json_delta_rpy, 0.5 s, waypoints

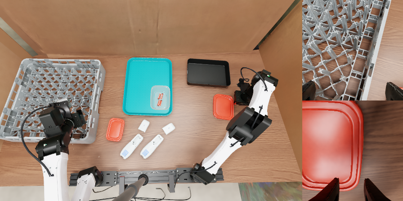R 363 -523 79, -2 2 -100, -16 -99 -1, 22. L 286 325 227, 65 16 -74, 23 -97 -1, 72. Camera 54 -33 945, 37 0 -93, -4 -100 -1

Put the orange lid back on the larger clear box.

{"right": {"position": {"x": -1.0, "y": -8.5, "z": -1.7}, "rotation": {"roll": -0.5, "pitch": -0.6, "yaw": -0.4}}, "left": {"position": {"x": -0.2, "y": -0.1, "z": -0.3}, "rotation": {"roll": 0.0, "pitch": 0.1, "yaw": -0.1}, "grip": 0.77}}
